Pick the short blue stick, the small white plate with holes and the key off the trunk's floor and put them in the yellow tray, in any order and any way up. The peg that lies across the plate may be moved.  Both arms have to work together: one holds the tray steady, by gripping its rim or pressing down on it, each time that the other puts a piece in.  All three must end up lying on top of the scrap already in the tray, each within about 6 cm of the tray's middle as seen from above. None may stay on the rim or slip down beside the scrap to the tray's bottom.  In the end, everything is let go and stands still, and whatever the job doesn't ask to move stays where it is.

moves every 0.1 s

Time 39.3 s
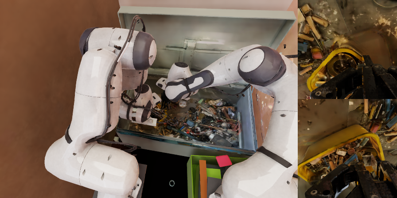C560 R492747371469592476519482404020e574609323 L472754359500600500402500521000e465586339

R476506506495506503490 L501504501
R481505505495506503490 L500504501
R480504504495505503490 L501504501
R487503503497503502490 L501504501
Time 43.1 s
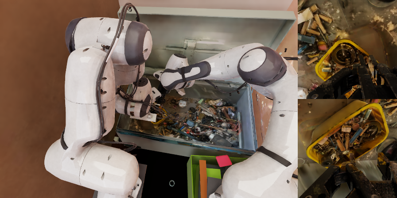C560 R486736376460587471508472404048e574609323 L473741360500600500402500521018e463574332

R519476503500500500527 L499478498500500500540
R510489500500500500518 L499488497500500500540
R502497500500500500509 L500495498499500500538
R497502499 L500500499499500500530
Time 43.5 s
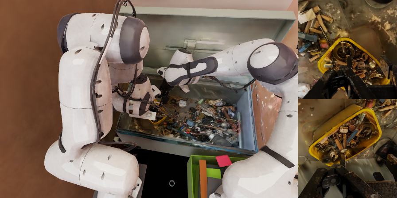C560 R490731377460587471508472404070e578605322 L473736360500600500402500521055e462569329

L500500499500500500520
L500500500500500501511
hold
hold
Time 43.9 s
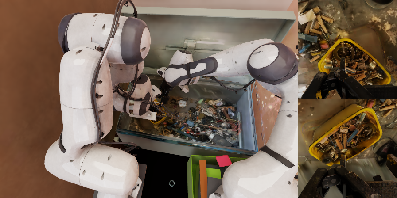C560 R490732377460587471508472404070e578606322 L473736360500600500402500521070e462569329

hold
hold
hold
hold
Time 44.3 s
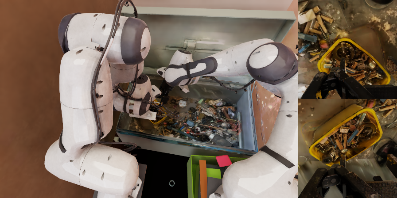C560 R490732377460587471507472404070e578605322 L473736360500600500402500521070e462569329

hold
hold
hold
hold
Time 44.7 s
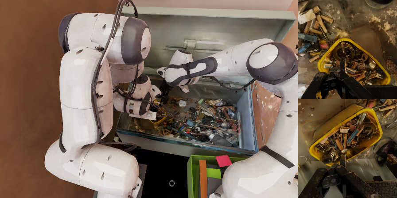C560 R490732377460587471507472404070e578605322 L473736360500600500402500521070e463569329

hold
hold
hold
hold
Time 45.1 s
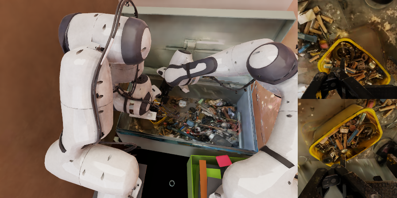C560 R490732377460587471507472404070e578605322 L473736360500600500402500521070e463569329

hold
hold
hold
hold
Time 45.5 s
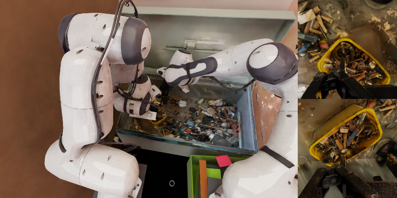C560 R490732377460587471507472404070e578605322 L473736360500600500402500521070e463569329

done
